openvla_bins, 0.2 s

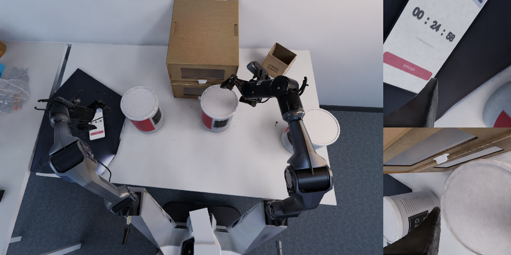R 157 -135 795, -51 -8 85, 76 41 50, 99. L -412 -45 955, 28 11 95, 61 -79 -9, 99. Camera 958, -3 -34 -94

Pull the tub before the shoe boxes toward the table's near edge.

147 130 142 106 127 160 255 138 126 125 126 137 94 254
